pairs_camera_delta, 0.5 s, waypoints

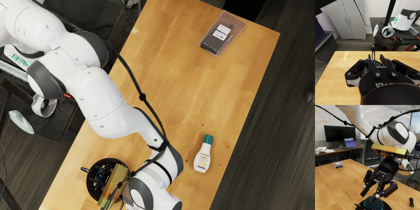R -211 237 1221, -77 -20 61, 41 -88 23, 40. Camera 1420, 0 -25 -97

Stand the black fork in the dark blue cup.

position x=+23 y=+3 z=-27 rotation rx=-0.1 ry=+0.3 rz=+0.1 grip=+43
